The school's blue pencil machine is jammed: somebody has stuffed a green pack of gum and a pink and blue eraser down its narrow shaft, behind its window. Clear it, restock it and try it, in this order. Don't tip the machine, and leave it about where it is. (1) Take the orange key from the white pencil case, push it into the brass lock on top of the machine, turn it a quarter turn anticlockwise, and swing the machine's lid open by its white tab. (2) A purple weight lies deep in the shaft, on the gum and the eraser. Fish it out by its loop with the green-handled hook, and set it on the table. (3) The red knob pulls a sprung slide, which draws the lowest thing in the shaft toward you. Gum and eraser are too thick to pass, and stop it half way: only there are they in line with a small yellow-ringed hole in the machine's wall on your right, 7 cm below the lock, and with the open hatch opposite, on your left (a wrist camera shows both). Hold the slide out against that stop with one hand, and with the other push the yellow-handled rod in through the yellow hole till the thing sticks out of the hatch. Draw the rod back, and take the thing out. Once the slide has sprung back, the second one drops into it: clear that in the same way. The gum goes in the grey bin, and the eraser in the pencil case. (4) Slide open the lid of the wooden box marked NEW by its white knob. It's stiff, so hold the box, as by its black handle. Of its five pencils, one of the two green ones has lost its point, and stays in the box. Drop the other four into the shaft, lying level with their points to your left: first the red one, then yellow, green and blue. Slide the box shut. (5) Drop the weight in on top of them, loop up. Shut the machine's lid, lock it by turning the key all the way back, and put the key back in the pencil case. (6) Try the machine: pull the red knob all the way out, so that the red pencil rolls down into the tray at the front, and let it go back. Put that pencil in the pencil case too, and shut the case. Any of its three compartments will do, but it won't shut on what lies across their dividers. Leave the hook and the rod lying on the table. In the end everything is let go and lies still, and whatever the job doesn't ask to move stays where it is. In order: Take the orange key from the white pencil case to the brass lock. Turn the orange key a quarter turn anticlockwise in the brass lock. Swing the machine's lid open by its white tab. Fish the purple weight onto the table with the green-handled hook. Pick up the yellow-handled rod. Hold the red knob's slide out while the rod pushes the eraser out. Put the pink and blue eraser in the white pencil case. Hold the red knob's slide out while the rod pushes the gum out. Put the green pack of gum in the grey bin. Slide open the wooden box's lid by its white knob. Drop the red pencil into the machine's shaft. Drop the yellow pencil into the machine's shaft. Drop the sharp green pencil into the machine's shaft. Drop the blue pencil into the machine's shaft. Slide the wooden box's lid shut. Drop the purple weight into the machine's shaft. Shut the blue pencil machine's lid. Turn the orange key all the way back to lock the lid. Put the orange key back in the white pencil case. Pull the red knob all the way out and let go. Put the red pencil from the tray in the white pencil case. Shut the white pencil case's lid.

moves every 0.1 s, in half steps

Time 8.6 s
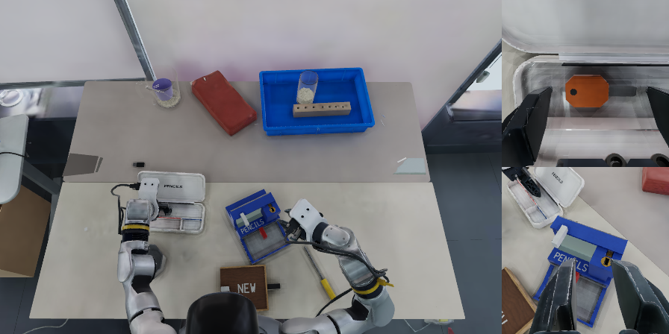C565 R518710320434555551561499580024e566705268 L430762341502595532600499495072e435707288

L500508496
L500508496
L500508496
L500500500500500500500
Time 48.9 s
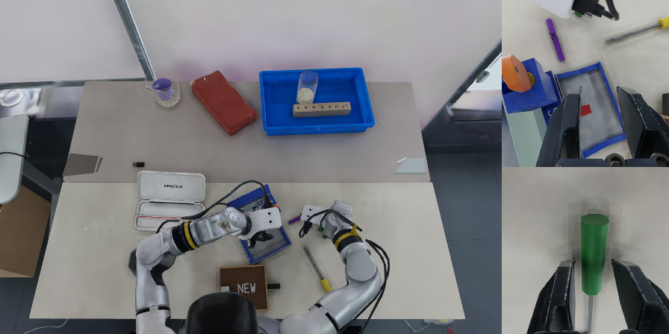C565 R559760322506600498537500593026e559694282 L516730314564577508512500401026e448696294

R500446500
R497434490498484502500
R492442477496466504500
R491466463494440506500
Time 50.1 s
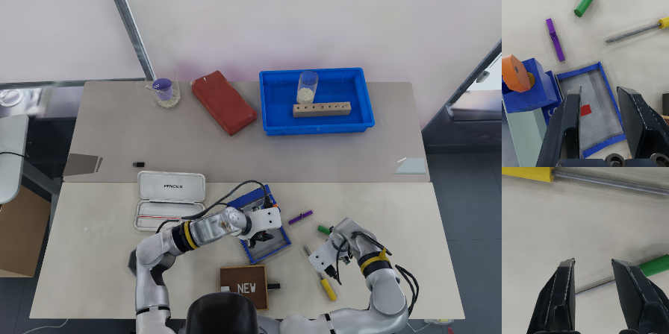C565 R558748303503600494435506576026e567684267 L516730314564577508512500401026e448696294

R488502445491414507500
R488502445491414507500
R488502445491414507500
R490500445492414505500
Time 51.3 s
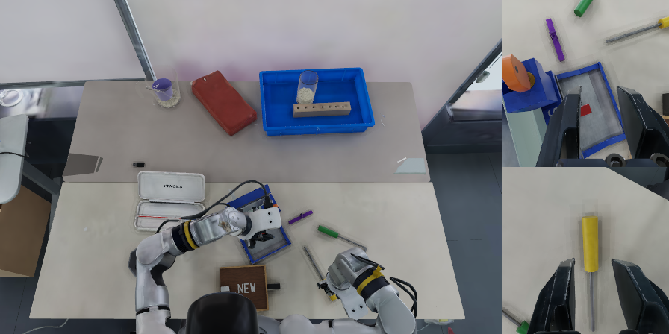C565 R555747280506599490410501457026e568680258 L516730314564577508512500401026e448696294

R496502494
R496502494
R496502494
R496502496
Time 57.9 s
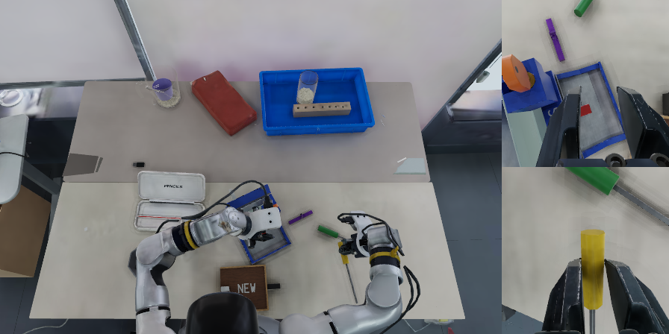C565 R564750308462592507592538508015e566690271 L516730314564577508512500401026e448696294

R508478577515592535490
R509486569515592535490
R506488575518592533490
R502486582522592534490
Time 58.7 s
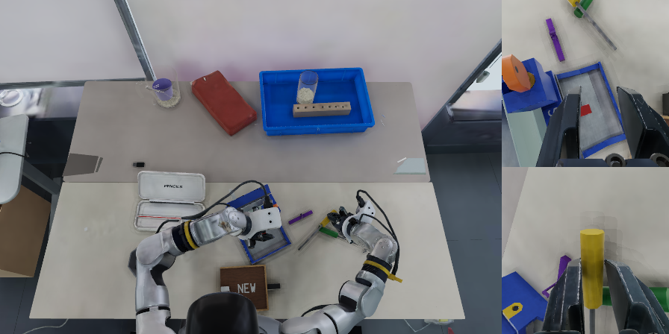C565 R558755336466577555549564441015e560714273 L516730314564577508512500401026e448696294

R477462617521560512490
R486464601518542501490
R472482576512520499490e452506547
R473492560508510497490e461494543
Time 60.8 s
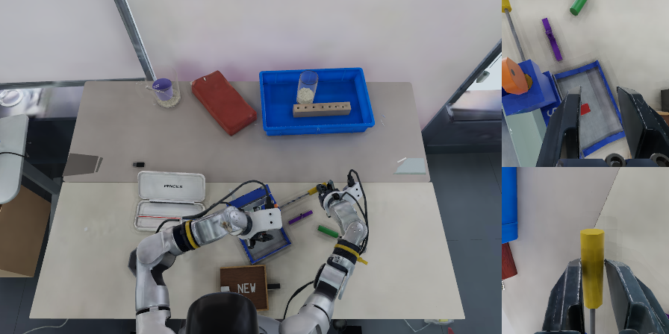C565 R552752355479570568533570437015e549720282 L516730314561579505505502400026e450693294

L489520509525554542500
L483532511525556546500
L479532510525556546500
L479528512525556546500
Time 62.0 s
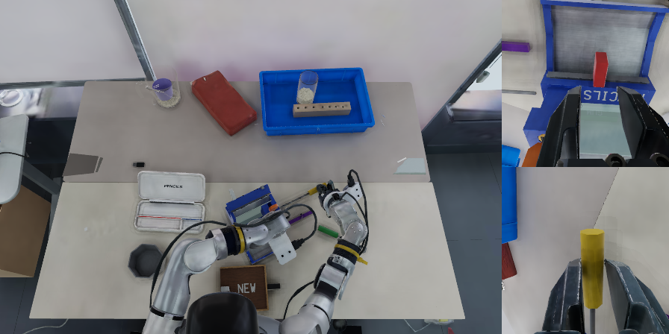C565 R552752355479570568533570437015e549720282 L510741316494599515412502452026e472683291

L485554519509512515500
L487550517506502506500
L487540517
L491534513
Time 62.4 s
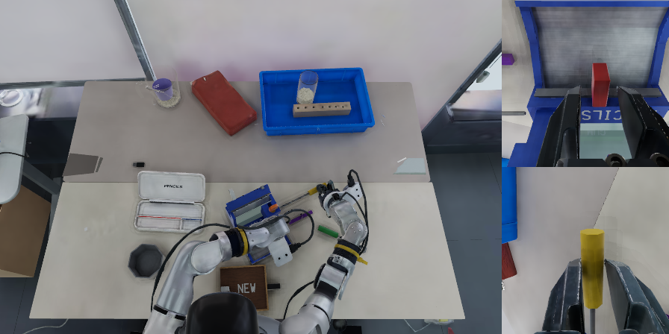C565 R552752355479570568533570437015e549720282 L509749317491598517411500455026e474688291

L493520512
L493510510
L491502509
L491504507
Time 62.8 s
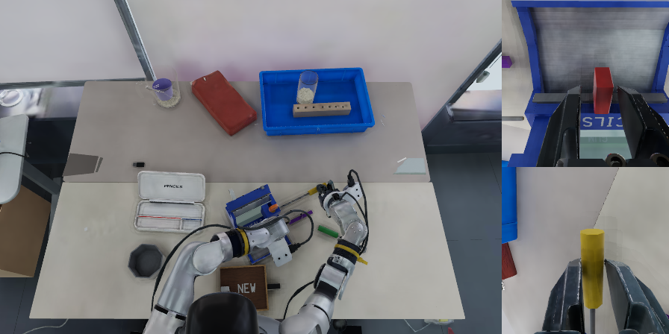C565 R552752355479570568533570437015e549720282 L509751318491598517411500455026e474690291

L491504507
L491504507
L494502506
L496500506
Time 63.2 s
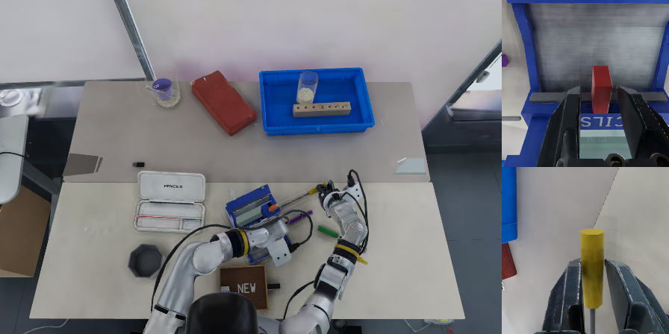C565 R552752355479570568533570437015e549720282 L509751318490598518411499455026e474690291

L498500504
hold
hold
hold
hold
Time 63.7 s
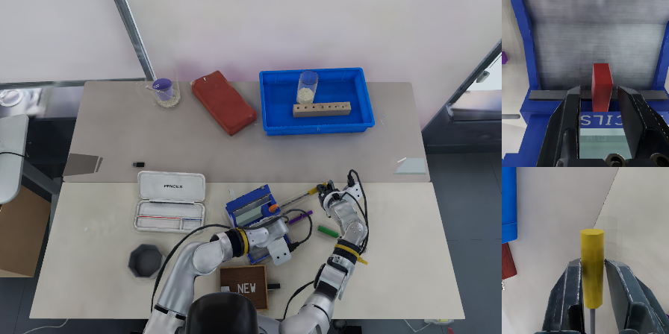C565 R552752355479570568533570437015e549720282 L508751319490598518411500455026e474690291

R498500500 L500500500500500500475
R496498500 L500500500500500500475
R494498498 L500500500500500500487
R492498497 L500500500500500500490
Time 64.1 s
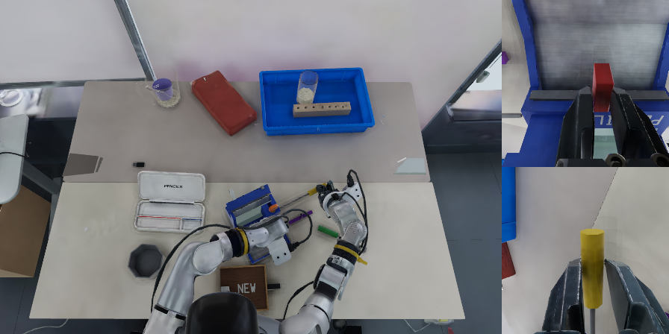C565 R551752354480571568533570437015e548720282 L509751319491598518411500455012e474690291

R494498500 L503500492500500500490
R496498502 L507500484500500500490
R496500500 L509500481
R496500500 L512500479
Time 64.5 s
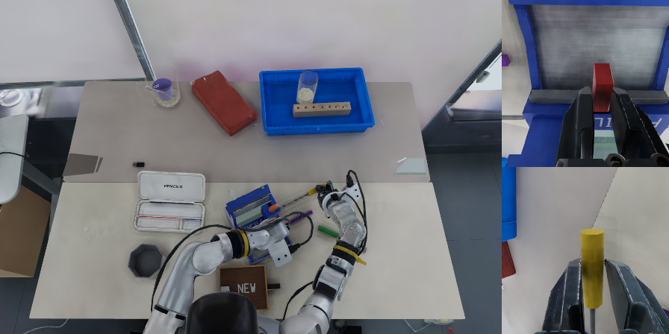C565 R551752354480571568533570437015e548721281 L509751318491598519411500455012e474689291

R496500500e486508503 L512500477
R496500500e486508503 L512500477
L512502479
R504496500 L512502479
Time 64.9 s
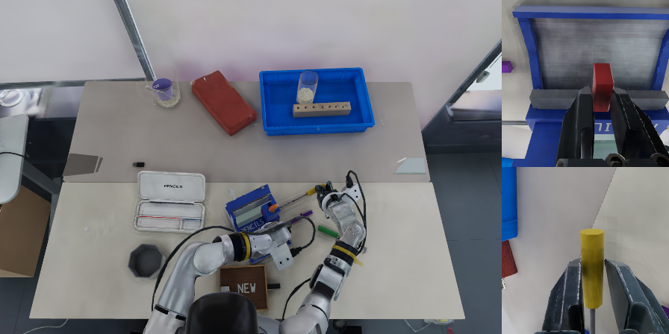C565 R551752354479570568532571437015e547722282 L510751316490598520411500454012e475689290

L509502483
L507502484
L507502486
L507502486
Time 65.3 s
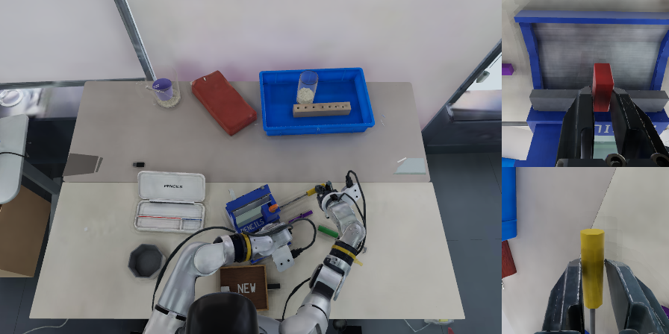C565 R551752354480571568533570437015e547722282 L510751315490597520411500454012e475689290

L507502488
L507502488
L505502488
L505502490
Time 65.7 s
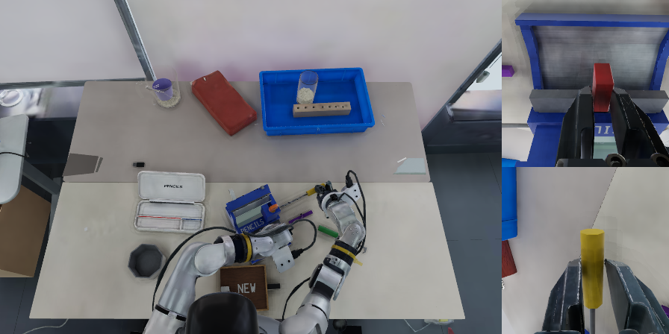C565 R550752354479571568533570437015e546722282 L511751315490598520411500454012e475689290

L505502492
L502500494
L502500494
R498500498 L502500494
R496500498 L502500496
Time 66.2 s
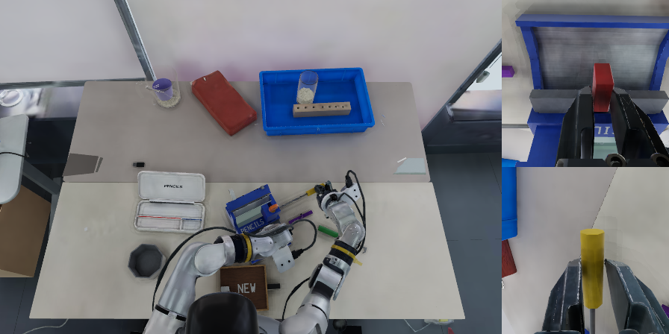C565 R550752354480570568533570437015e546722282 L511751314490598520411500454012e476689290

R492500495 L502500496
R494504494 L502500496
R492502493 L502500496
R494500496 L502500496
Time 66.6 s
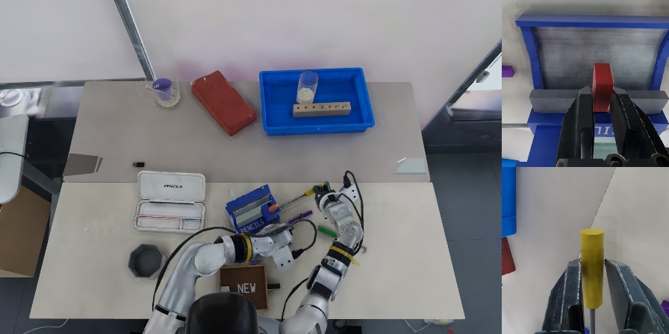C565 R549752353480571568534570437015e545723281 L511751314490598520411500454012e476689290

R492500495 L502500496
R494500496 L502500494
R490502493 L502500494
R489502491 L502500496
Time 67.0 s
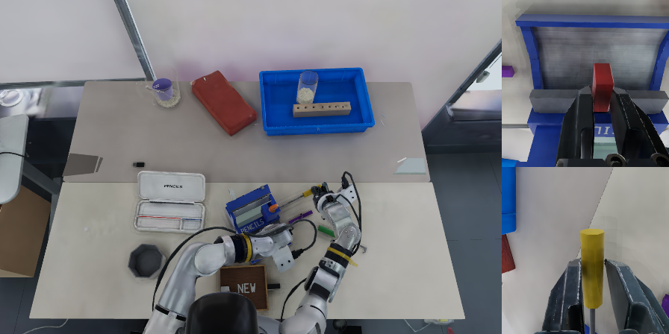C565 R547752353480571568533570437015e544725281 L511751314490598520411500454012e476689290

R487502491 L502500496
R488500493 L502500496
R487500491 L502500496
R489500491e480512498 L502500496
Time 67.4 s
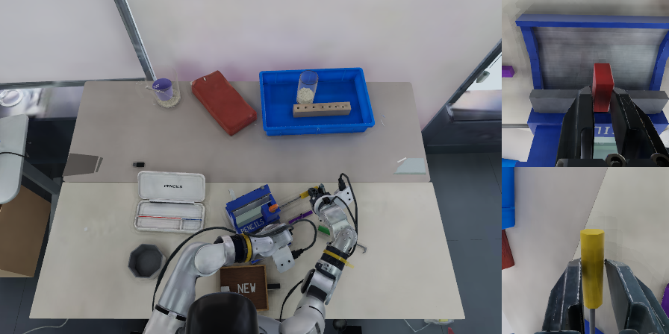C565 R545752351480571568533570437015e542727280 L511751314490598520411500454012e476689290

R487500491e478512498 L502500496
R489502491 L502500494
R492500493 L502500494
R488502493 L502500494
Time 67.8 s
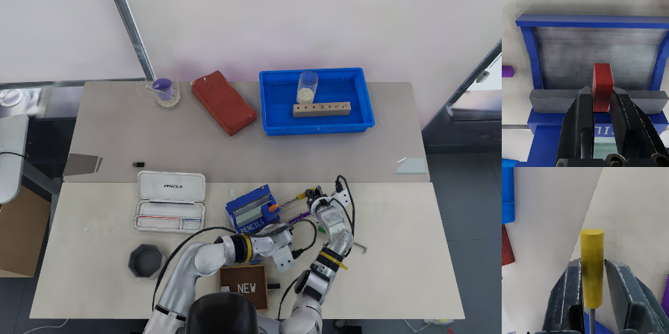C565 R543751350480570568533570437015e539729279 L511751314490598520411500454012e476689290

R486502493 L502500496
R485502491 L502500496
R481504491 L502500496
R475504490 L502500496
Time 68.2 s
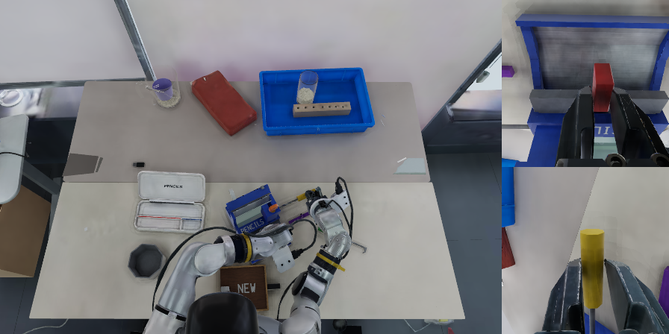C565 R543751349482571569531570436015e537730278 L511751314490598520411500454012e476689290

R473504492 L502500496
R471504492 L502500496
R475504490 L502500496
R475504492 L502500496
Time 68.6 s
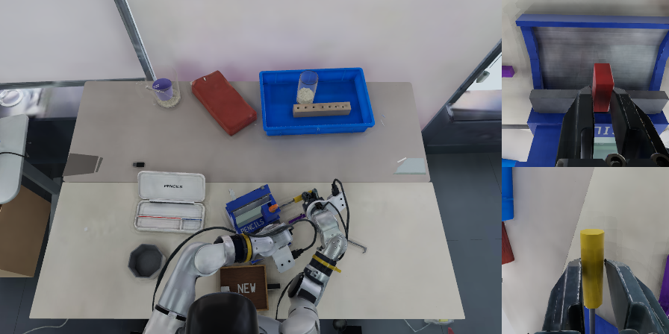C565 R540751348482570569531570436015e535732277 L511751314490598519411500454012e475689290

R473504492e476508498 L502500496
R473504492e476508498 L502500496
R479502492 L502500496
R483500493 L502500496
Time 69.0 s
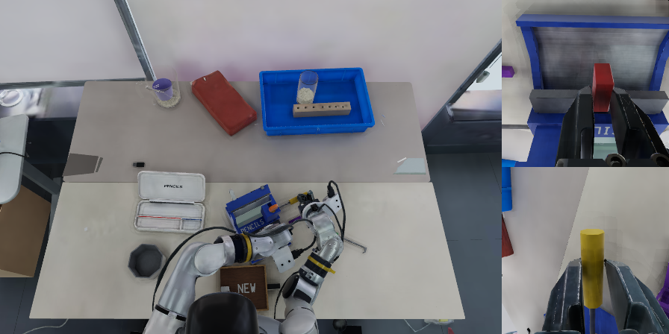C565 R537752347481570568531570436015e532733277 L511751314490598519411500454012e475689290

R481502491 L502500496
R477502492 L502500496
R473502492 L502500496
R469502492500494500490 L502500496
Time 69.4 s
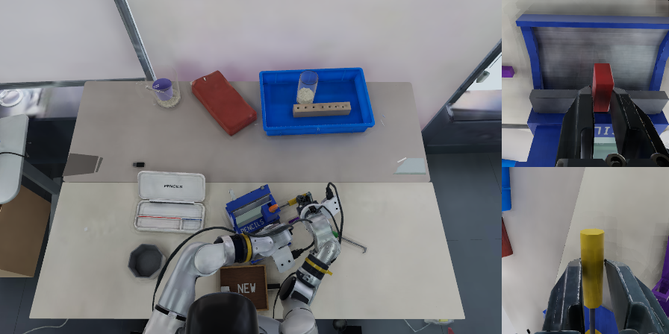C565 R536751345482571569531570436015e530734276 L511751314490598519411500454012e475689290

R469502492500494500490
R476502496500494500490
R482502499502494500490
R484502499502494500490
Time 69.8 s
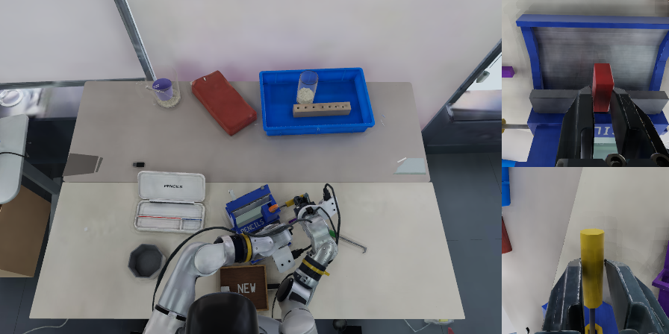C565 R534751345482570569531570436015e528734275 L511751314490598519411500454012e475689290

R484502499500494500490
R484504499500494500490
R484504499500494500490
R486504499500494500490
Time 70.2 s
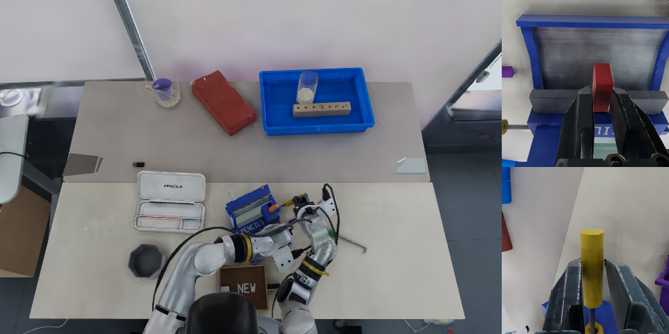C565 R533751345481570569532571437015e528734275 L511751314490598519411500454012e475689290

R490504499
R494502500
R496502498
R500502498
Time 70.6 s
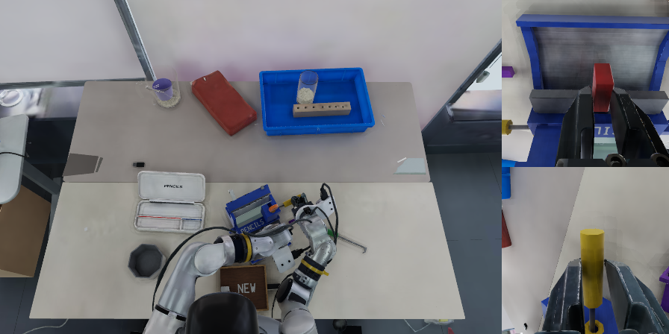C565 R532752345480570569533571437015e528734275 L511751314490598519411500454012e475689290

hold
hold
hold
hold
R514500505
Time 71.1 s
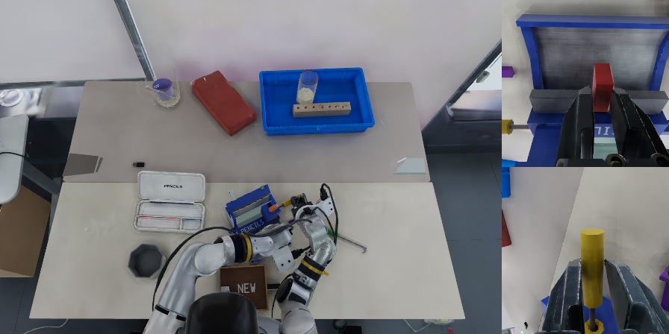C565 R532752345480570568533571437015e529734275 L511751314490598519411500454012e475689290

R523502512
R541498521
R550496524
R556498526
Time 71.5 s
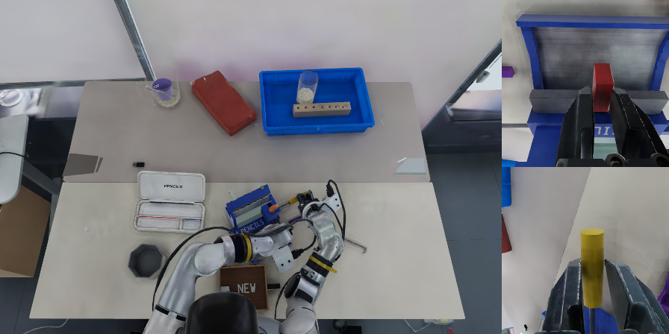C565 R538752348479570568534571438015e534732277 L511751314490598519411500454012e475689290

R552500526
R537500517
R535502515
R537498517
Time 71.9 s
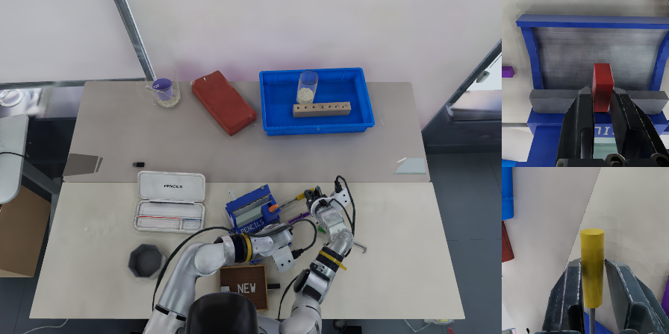C565 R543752351478570568533571438015e539728280 L511751314490598519411500454012e475689290

R539498517
R527498512
R525496510
R525494510
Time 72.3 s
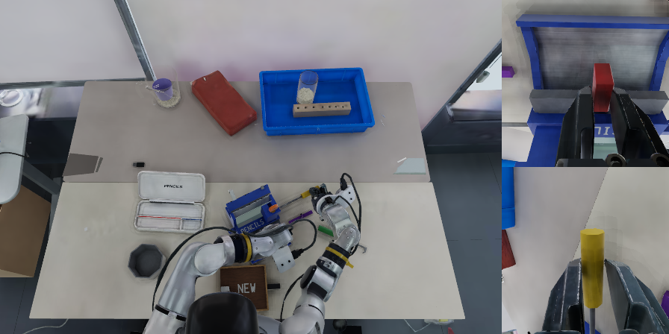C565 R547752352477570568533571438015e542725281 L511751314490598519411500454012e475689290

R529494510
R527494512
R527496510
R527494512
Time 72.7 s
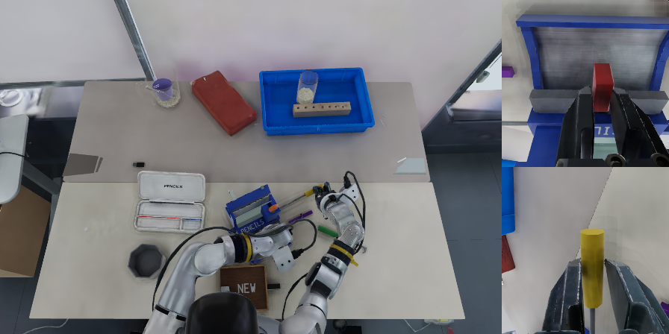C565 R549753353477570567533570437015e545722283 L511751314490598519411500454012e475689290

R523492510
R519492507
R516492505
R516490505502506498490
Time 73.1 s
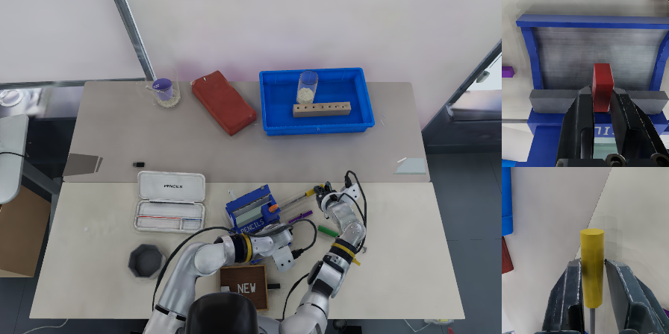C565 R550753354477571567533570437015e546721283 L511751314490598519411500454012e475689290

R516488505502506498490
R516488505502506496490
R512490505
R508492505
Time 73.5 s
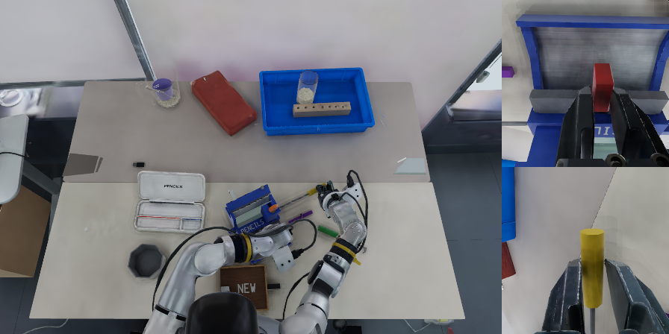C565 R551752354480571568533570437015e546721283 L511751314490598519411500454012e475689290

R502496502
hold
hold
hold
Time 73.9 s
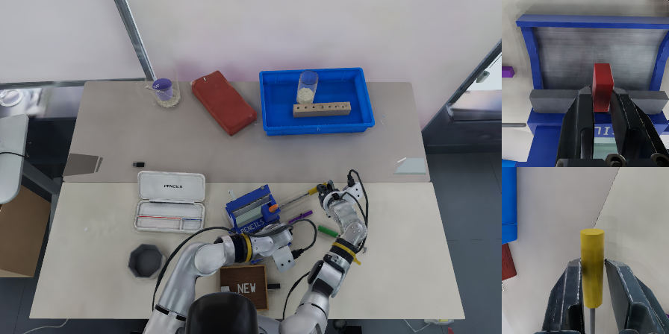C565 R552752354480571568533570437015e546721283 L511751314490598519411500454012e476689290

hold
L502500498500502500515
L502500498500502500515
L500500500500502502512
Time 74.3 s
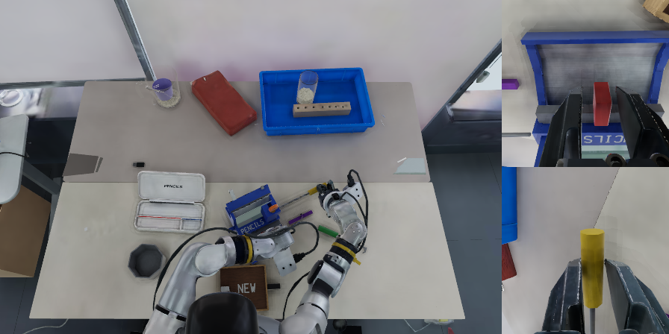C565 R552752355480571568533570437015e546721283 L512752312491598517410500456025e476689290

L491498513
L493498516504496502500
L493500512
L495500508
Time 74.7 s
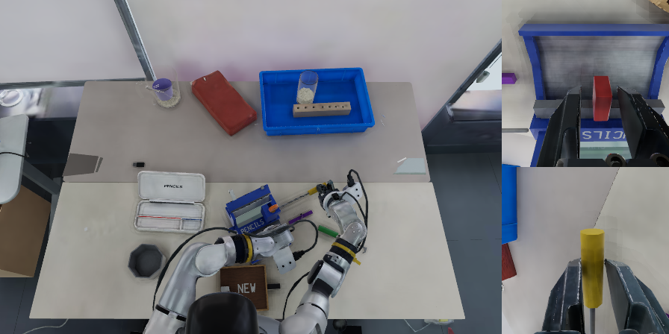C565 R552752355480571568533570437015e546721283 L511752313490598517411499455026e476689290

hold
hold
L500470500
L500438500
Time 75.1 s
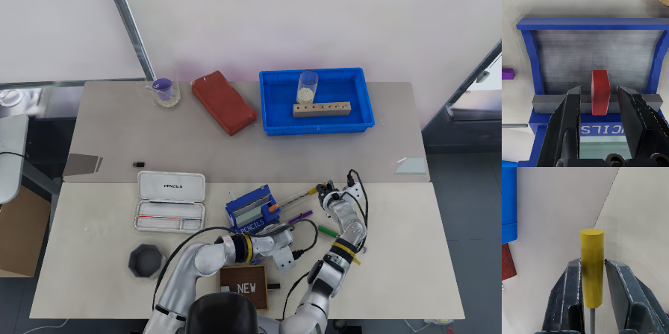C565 R552752355480571568533570437015e546721283 L511749314489598519411499455026e475687290

L488428493497486488500
L477438482490472475500
L462460477485454463500
L460478471483448457500
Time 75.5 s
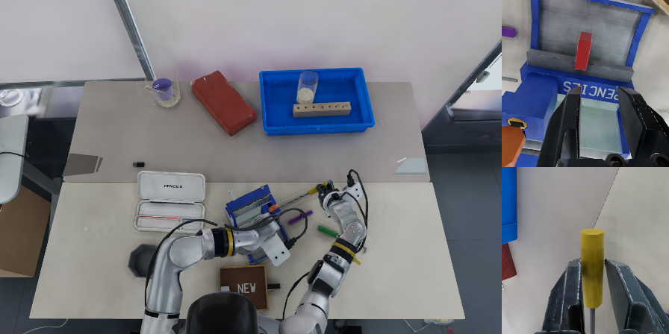C565 R552752355480571568533570437015e546721283 L504739314501599514423509437026e463680292

L456488471483444455500
L456488471483444455500
L458486471483444455500
L460484473485446455500
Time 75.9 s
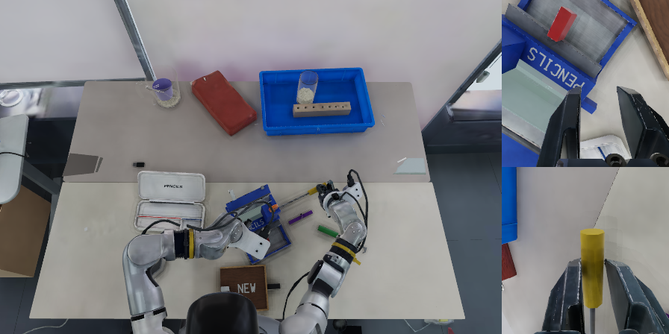C565 R552752355480571568533570437015e546721283 L494739311523597509456519412026e444683292

L461488483485444455500
L469492490488446453500
L473500508488446453500
L481506519490448453500
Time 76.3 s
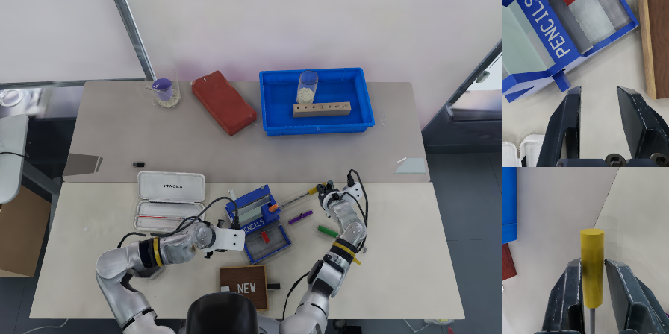C565 R552752355480571568533570437015e546721283 L485741310543589513496516401026e428692285

L482510531490446453500
L483512537492444451500
L483510543492442451500e466562451
L483508545492442449500e474560452
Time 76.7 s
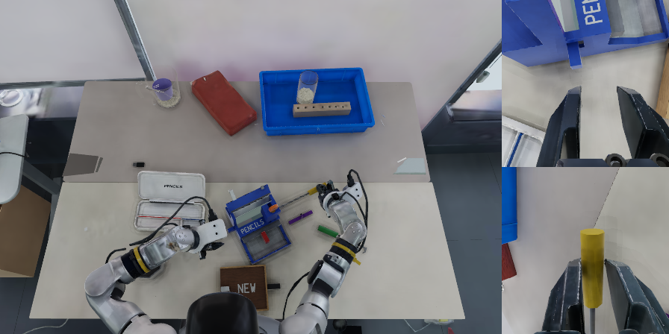C565 R552752355480571568533570437015e546721283 L480748314558578523534503406026e421702277

L491494535499462466500
L502480524506484480500
L509478511507498492500
L508486503
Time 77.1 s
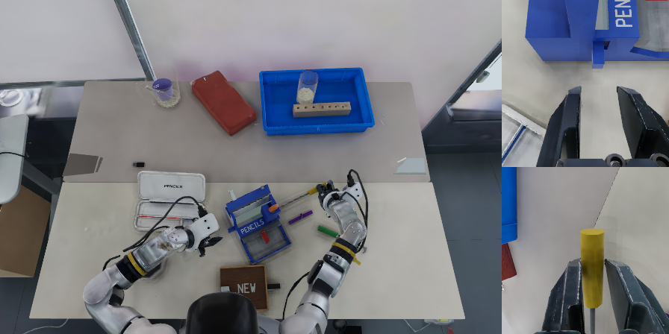C565 R552752355480571568533570437015e546721283 L479748318562572531545500411026e419706274

L506488502
L506488500
L506490500
L506492500
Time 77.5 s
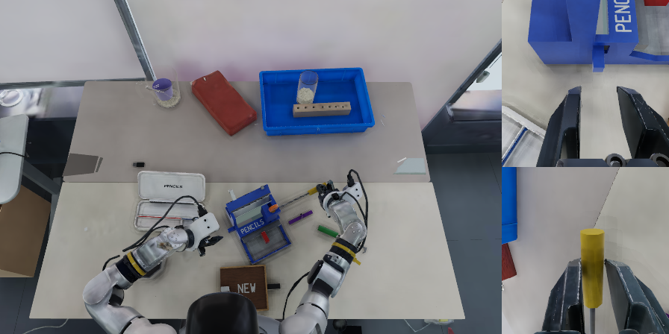C565 R552752355480571568533570437015e546721283 L480746318563571531545500411026e419706274

L504496500
hold
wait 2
L514512505
L523522508
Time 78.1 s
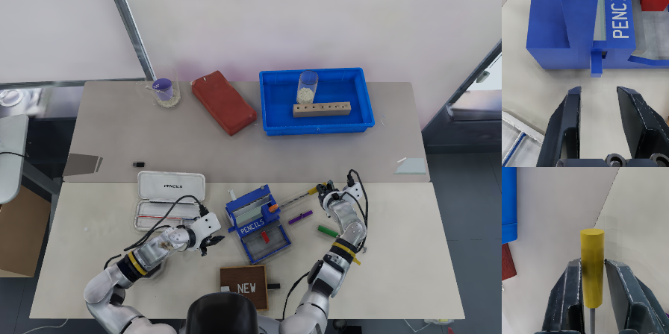C565 R552752355480571568533570437015e546721283 L482747318564570531544499410026e420707275

L521528512
L513526515
L511522513
L509518511
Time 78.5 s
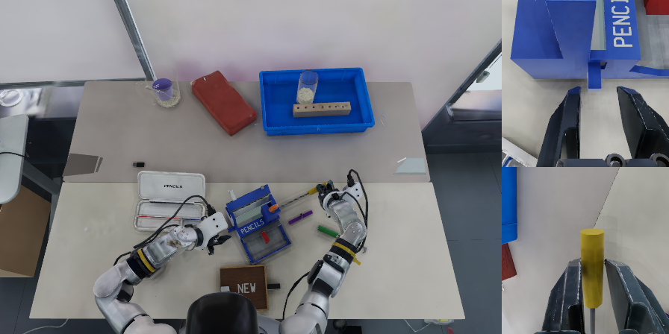C565 R552752355480571568533570437015e546721283 L485750320564570531544498410026e423710277

L507516511
L505510508
L505512508
L506512506
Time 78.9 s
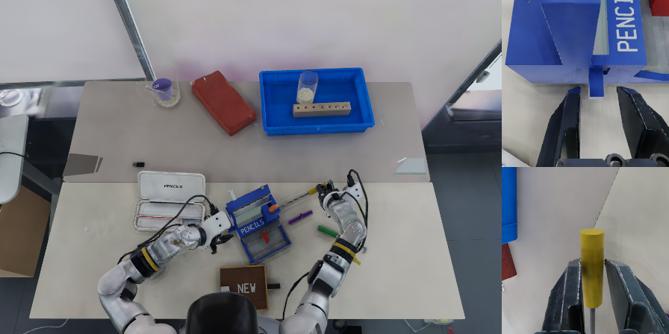C565 R552752355480571568533570437015e546721283 L487752321564570531545499410026e425711278

L505514508
L502510506
L500506504
L500504502
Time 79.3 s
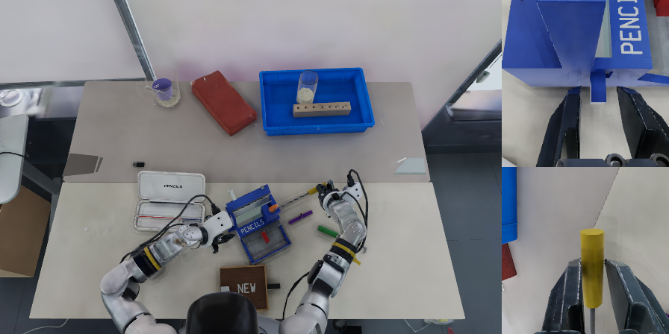C565 R552752355480571568533570437015e546721283 L488753321564570531545499411026e426712279

L500504502
hold
L498504502
hold
hold
